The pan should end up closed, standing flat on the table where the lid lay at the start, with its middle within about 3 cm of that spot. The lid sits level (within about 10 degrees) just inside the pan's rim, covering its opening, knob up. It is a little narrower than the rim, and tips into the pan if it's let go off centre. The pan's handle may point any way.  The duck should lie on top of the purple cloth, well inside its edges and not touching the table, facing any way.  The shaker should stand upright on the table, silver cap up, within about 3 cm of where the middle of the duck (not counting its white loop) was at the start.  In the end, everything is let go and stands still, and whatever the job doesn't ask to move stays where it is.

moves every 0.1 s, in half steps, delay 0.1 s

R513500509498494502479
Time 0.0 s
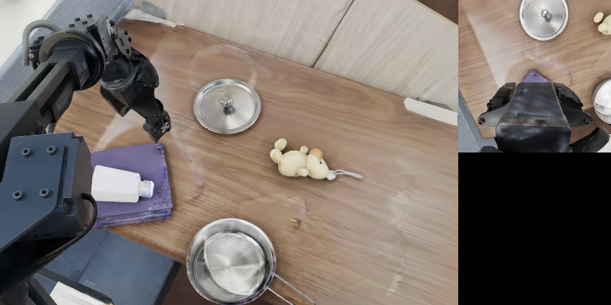C560 R474634332513599509424504565056

R525500520492488505480
R548502531487484507488
R560508538483482511500
R545510523487492507500
R545516523487492507500
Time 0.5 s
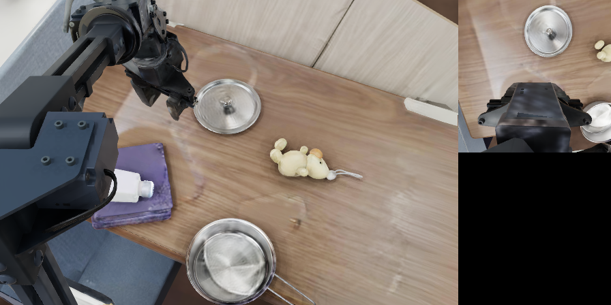C560 R482633338508600505415504552036

R550518531483480509500
R536516527487488507500
R543524523487492509500
R544526527485482511500
R535524522489488507500
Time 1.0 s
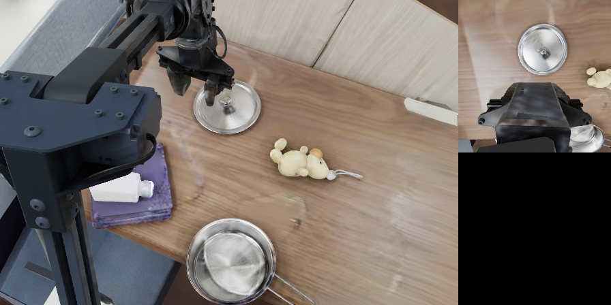C560 R491636345503600498407504538036

R533528514487492507500
R529524516487488507500
R529526518489490507500
R523524512489492507500
R516516505492496505500
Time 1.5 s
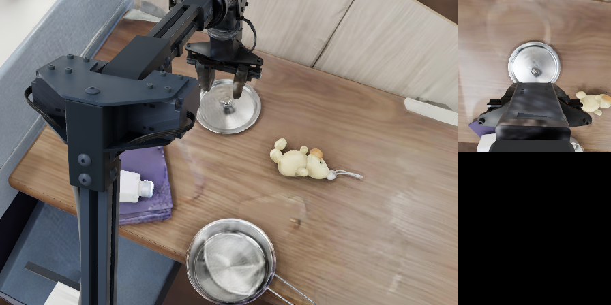C560 R498640350500600491404503528036

R504518500496500504500
R500520498
R500522498
R500522500
R500522498
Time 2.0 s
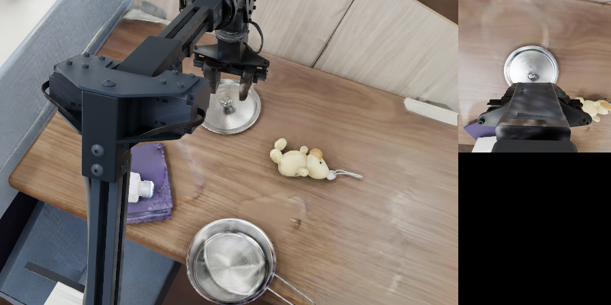C560 R500643351499599489403502526036

R500522498
R500518498
R498514498
R498510498
R498508498
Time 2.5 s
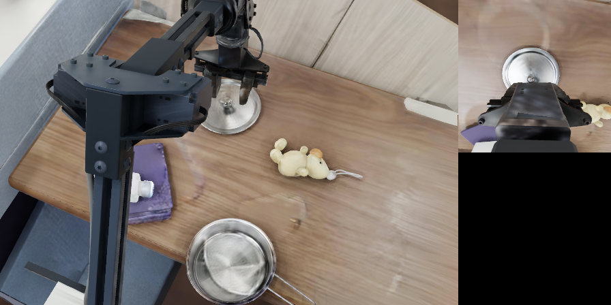C560 R500646351499599489403502526036

R500508498
R500508498
R500504498
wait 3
R498508500
R498512502
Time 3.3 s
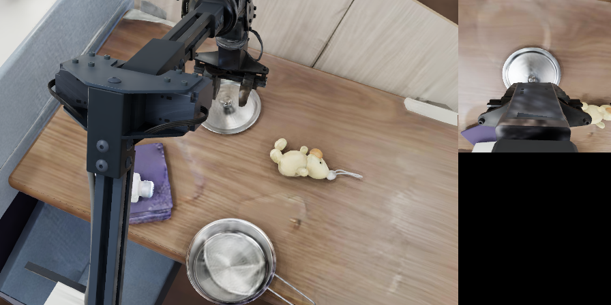C560 R500647351498599489403501526036

R498516502
R496516500500498500500
R496516502
R496516502
R496516502
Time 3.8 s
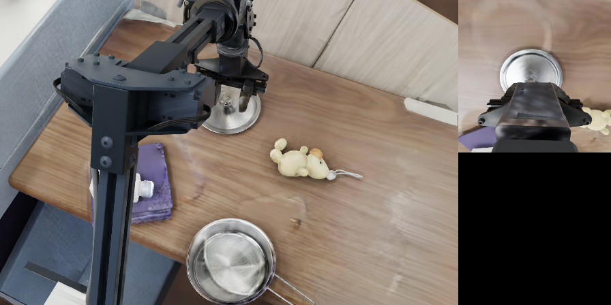C560 R500650351498599488403501526036

R494514502
R494514502
R494516502498498500500
R494516504
R494516504
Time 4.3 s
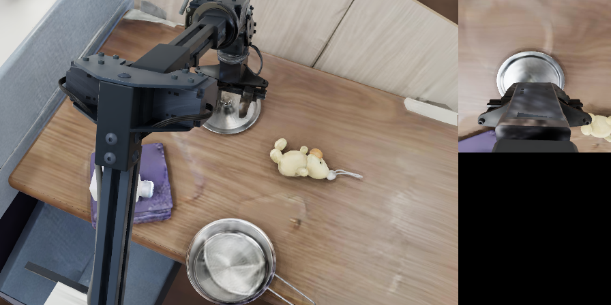C560 R500653351498599488403501526036

R492518501
R500500500
hold
R498504500
R498506500
R498506500500500500464
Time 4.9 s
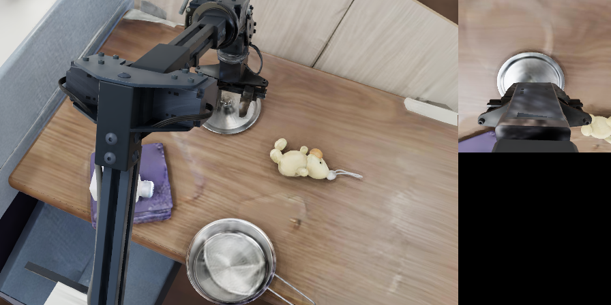C560 R500653352498599489403501526036

R496504498500500500464
R498504500500500500477
R500504498498500500489
R500502500500500500489
R498504500500500500489
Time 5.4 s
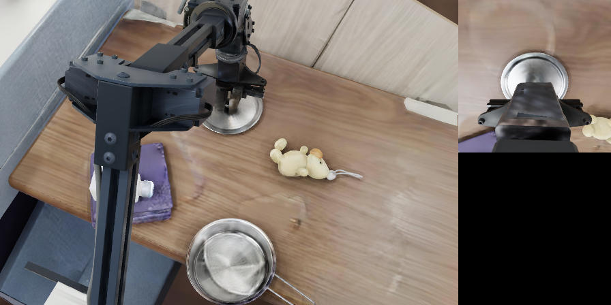C560 R500653352498599489403501526011

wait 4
R500478496
R501454490500498500490
R503436458500484500490
R503424430500472500490
R503430426504474498490
R509448430506476498490
R508464438506478498490
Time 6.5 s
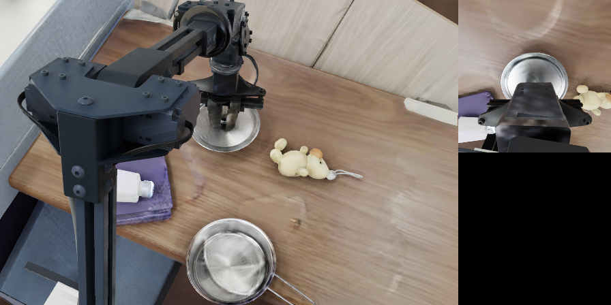C560 R498645338498599485400499508011

R508468438506478498490
R509470432506476496490
R508472436506478496490
R506472436506478498490
R506474434506476498490
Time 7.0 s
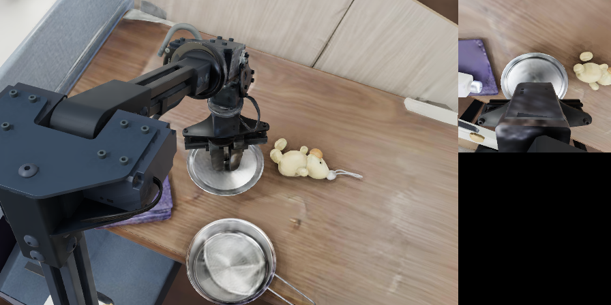C560 R499642321500599485401498487011

R508476438506478496490
R508478436506478496490
R507480432506476496490
R508482436504478498490
R508486442506480498490
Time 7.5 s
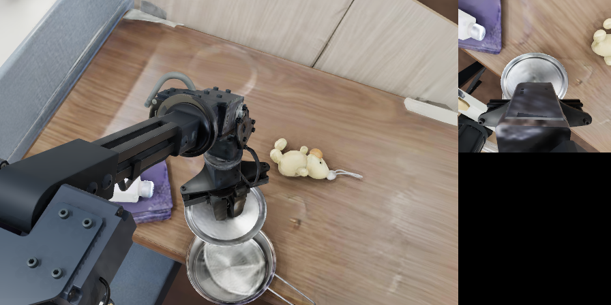C560 R500641304503599486406498465011

R508492448506482496490
R505492454504486496490
R506492466504488496490
R506492474506492496490
R505500486506496496490
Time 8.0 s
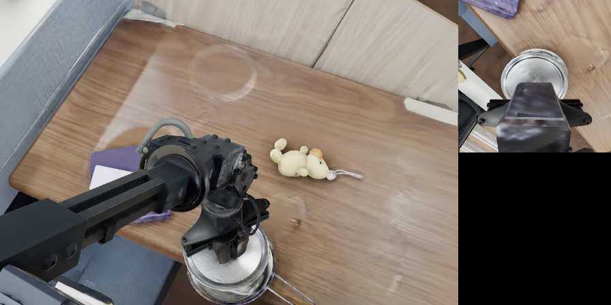C560 R500641293504599487412497452011

R506504496
R504506500
R502508500
R504510500
R504510500
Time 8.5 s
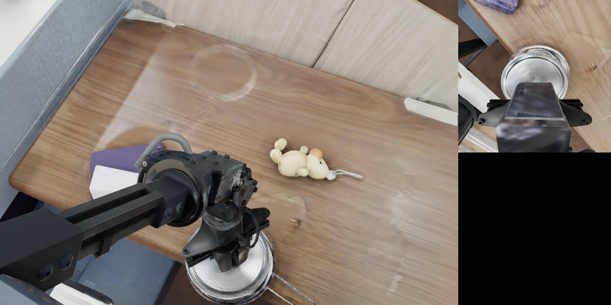C560 R501643292506599490413500451011

R502506500
hold
R504496502
R504494502
R504494502
R502496502
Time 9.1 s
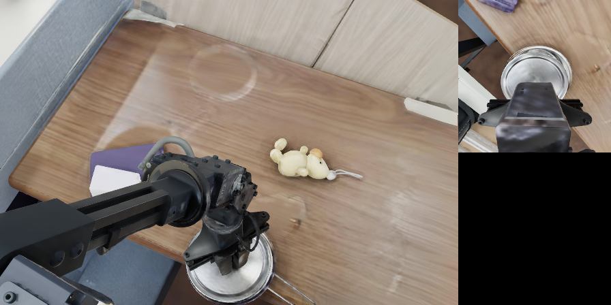C560 R501645292506599489413500451011

R502496502
hold
R505504508
R509510515502498498490
R505508510
R502510506502514500490
R502514506502528500490
R500514504502536502490
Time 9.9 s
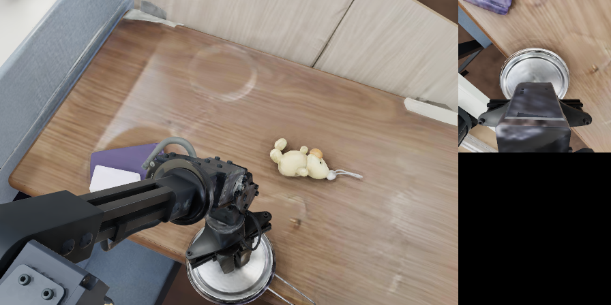C560 R502647293506599490411501455011

R500510500500538502490
R500506502500540502490
R500506504500540502490
R498506502500512502490
R496506496498488502490
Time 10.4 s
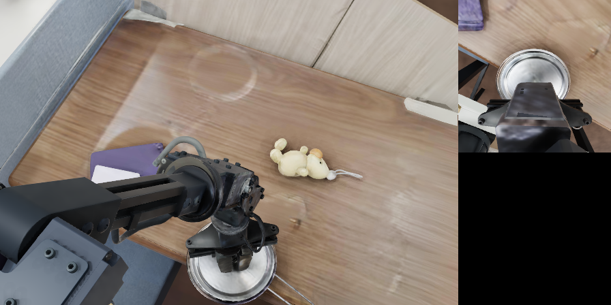C560 R502648293504599489401502483011

R496508496498478502490
R496506498498476502490
R496504500500468500490
R498500500500462498490
R498500502500460500490
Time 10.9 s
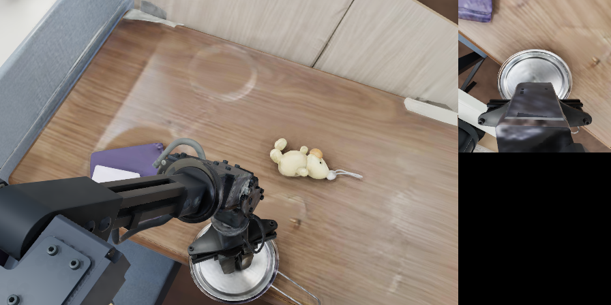C560 R502649293505599490406501465011

R498500502500460500490
R498500502500476500490
R496500502500492500490
hold
hold
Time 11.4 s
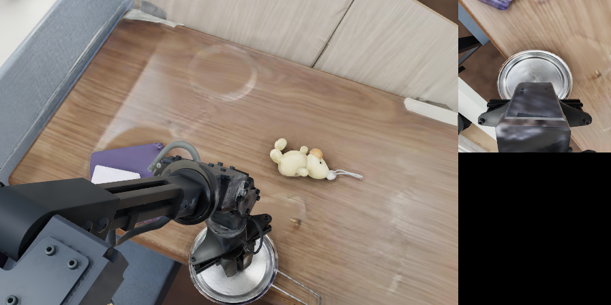C560 R502649293507599490415501447012

R498498502502496500529
R498498502502496500529
R498498502500498500523
R498500500500500500505
R502478498
R504458496498500498500
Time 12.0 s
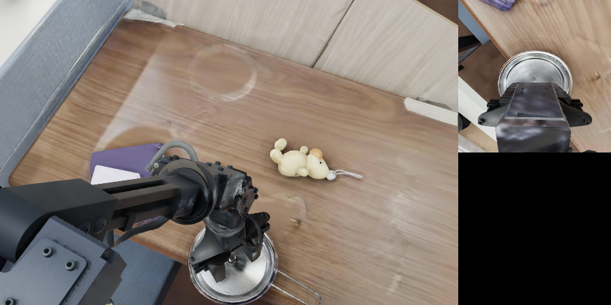C560 R502649293507599490416501446039

R519450489492490493500
R533450484489478489500
R541464481487476487500
R546476479487478485500
R546486475485478487500
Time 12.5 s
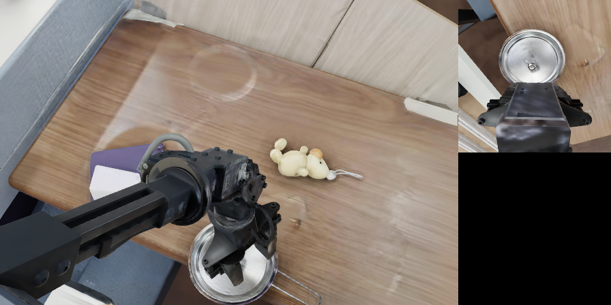C560 R507640289517597484426502432039

R546490475485478487500
R542496475487480489500
R535500480489482489500
R529504482491486491500
R517502491494494496500
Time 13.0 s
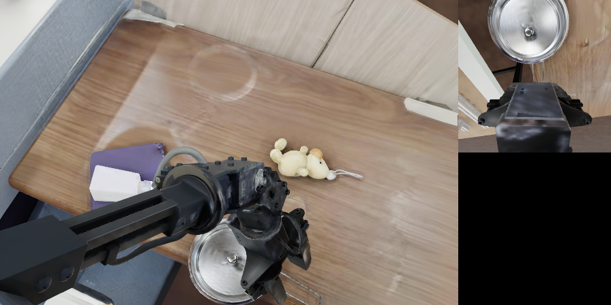C560 R517637285532593480442502419039

R506512494
R502518496
R500520496
R500520494
R500520494
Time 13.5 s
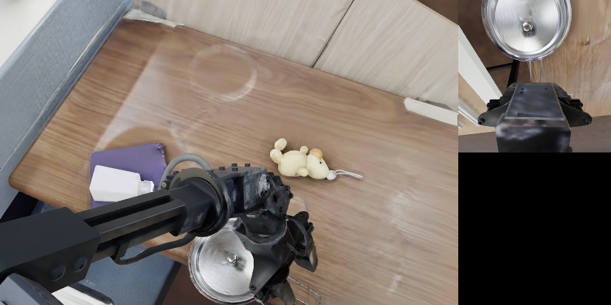C560 R519640285534592480444502417039

R500520496
R500514496
R500508494
R500504496
R500504496
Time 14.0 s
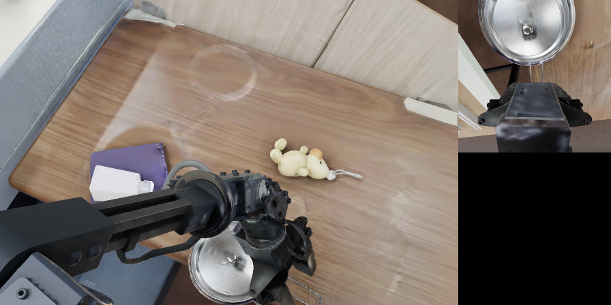C560 R519642285534592479444502417039

R500504496
R500504496
R500502496
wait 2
R502512500
R502522502
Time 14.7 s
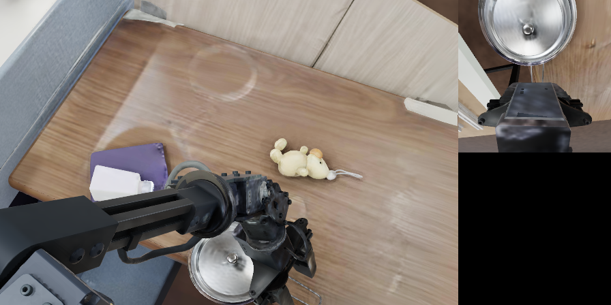C560 R519643284534592479443502418039

R500524500498498502500
R498520500
R498518500
R498518500
R500516500
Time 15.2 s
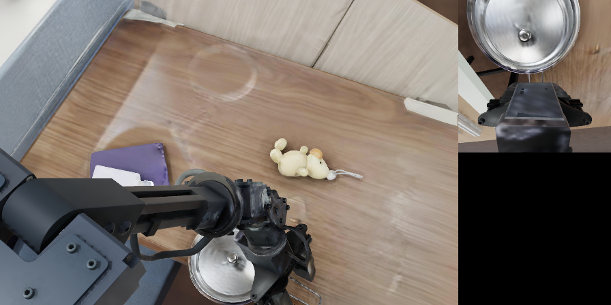C560 R519648285533592479443501418039

R500516502
R498510502
hold
hold
hold
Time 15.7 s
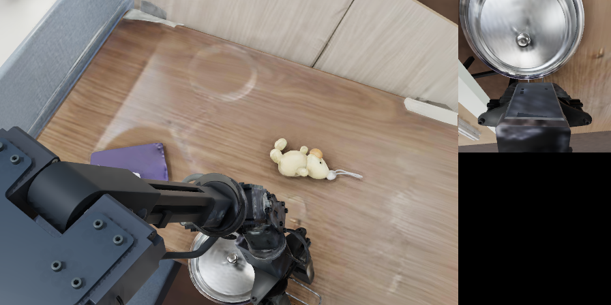C560 R519650285533592478443501418039

hold
R500500500500498502460
R500500500500498502460
R500500500500500500474
R500500500500500500483
R500500500500498500483
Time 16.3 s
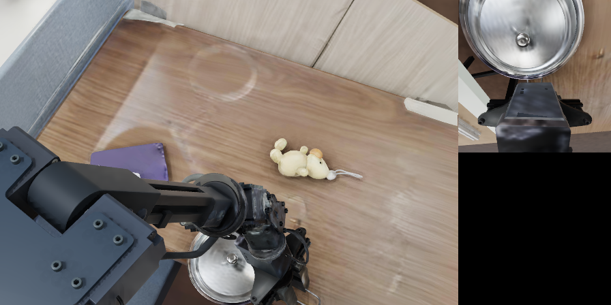C560 R519650285533592478443501418018

R500500500500500500483
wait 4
R500478502
R500454502
R500430524500498498490
R503416550504496496490
R505436575506492496490
R503462580504490496490
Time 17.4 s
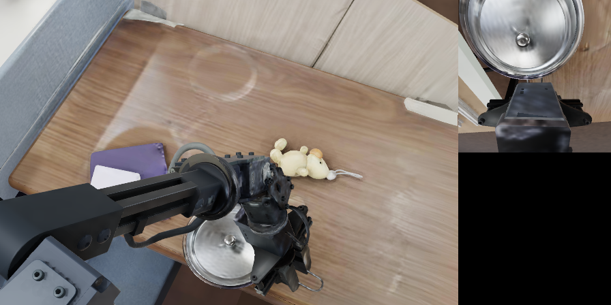C560 R519640289532592477445498417018

R497480572500490498490
R495490572498490500490
R495494574500492500490
R497494574500492500490
R495496572498494500490
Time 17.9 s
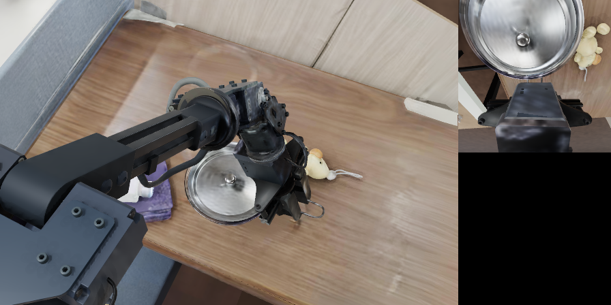C560 R519635307536592482453501412018

R495498574498494500490
R495498572500494502490
R495500572500494500490
R497500574500492500490
R495502570498492500490
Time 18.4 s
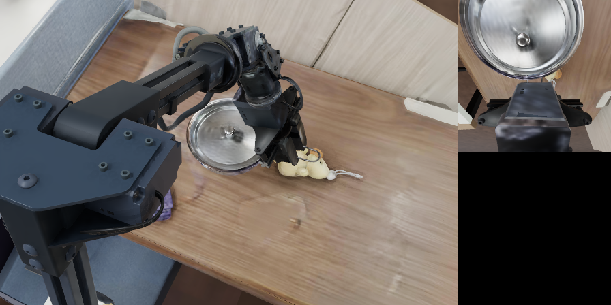C560 R519635324537591484457502410018

R495510568498492500490
R495522570498492500490
R494526564498492502490
R494530556498492502490
R495530546498494500490
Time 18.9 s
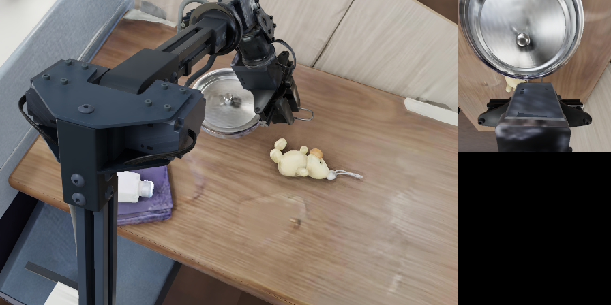C560 R519640341538591486463502407018

R495526538500494500490
R496522530
R498514528
R499506518
R497506508
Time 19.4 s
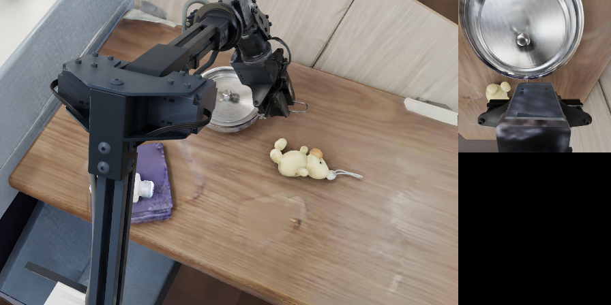C560 R519647348538591486466500406018

R498508504
R498508504
R498510504
R498512504
R498510504
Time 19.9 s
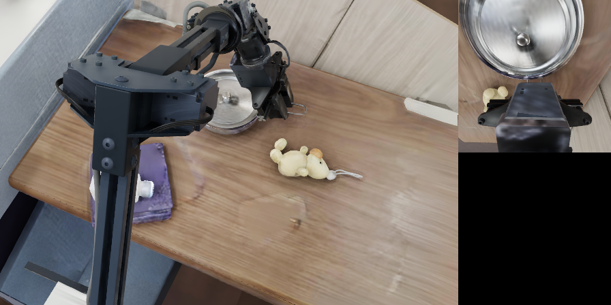C560 R519650348538592486467500406018

R498506504
R498502506
R498500506
R498500504
R498502502
R498502504
R498502504
hold
R498502500500498500539
R498500500500498500539
R498500500498498500531
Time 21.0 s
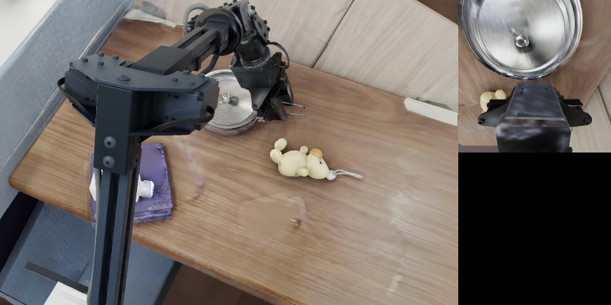C560 R519651349538592488466501406034

R500496500498500500512
R502476496500500502500
R504456494502498504500
R507446478503496514500
R508438466508496527500
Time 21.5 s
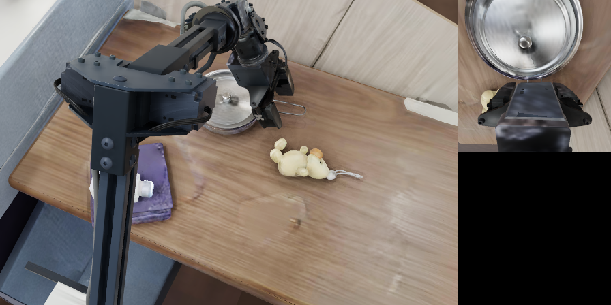C560 R517648349536593489470500405055

R515450455508496531500
R519468449508496531500
R519478449508496531500
R517480449510496531500
R517482449510496533500
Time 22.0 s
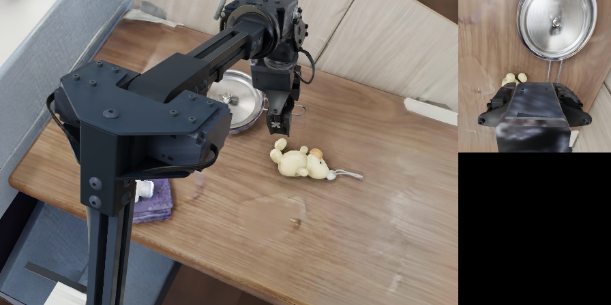C560 R519641340510599496477499403055

R518486447508496533500
R515492451508496529500
R513496455506498526500
R510496465504498522500
R507502478501500510500
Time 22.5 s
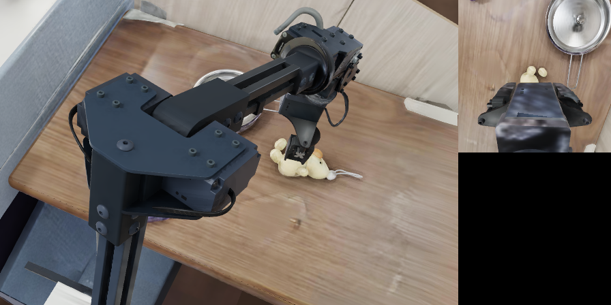C560 R522640330485599504482501402055

R503510488
R500512494
R500512496
R500514498
R500518498
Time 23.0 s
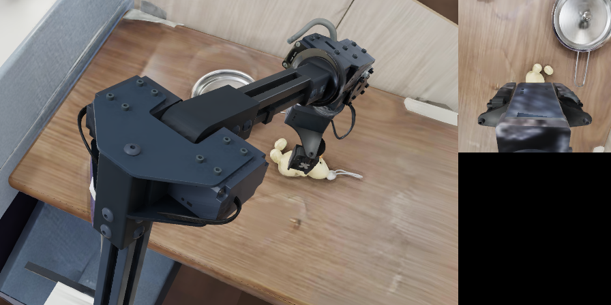C560 R522641328483598504481501402055

R500512498
R498506498
hold
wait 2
R500518498
R498530498502498502500
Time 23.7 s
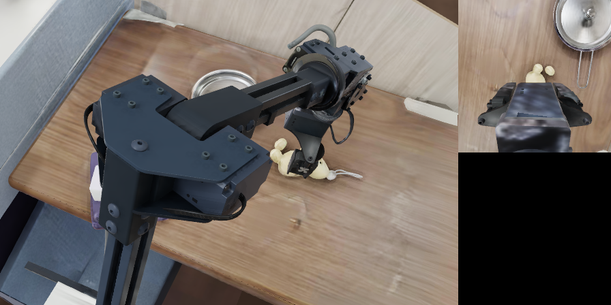C560 R522644328483598504482501402055

R498534496
R498528496
R500520498
R500518498498498502500
R498516500
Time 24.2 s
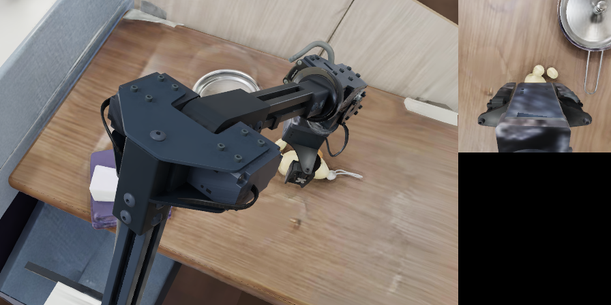C560 R522650328482598504483501402055

R498516500
R502514500
R500512500
R500508498
hold
